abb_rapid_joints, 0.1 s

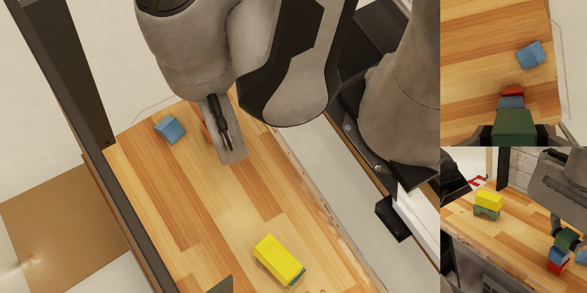R joints -15 2 -14 -172 -9 165 37, 237 -130 85, -16 3 -99, -21 -98 0, 29. Camera 432 216 851, -20 -35 -91, -87 50 0
MoveAbsJ [-14.8,1.9,-14.5,-172.0,-9.4,164.8,36.9], vmax, fine, tool0;
g_MoveTo 28.9;

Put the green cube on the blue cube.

MoveAbsJ [-14.8,3.1,-14.4,-172.2,-9.1,166.1,36.5], vmax, fine, tool0;
g_MoveTo 25.3;
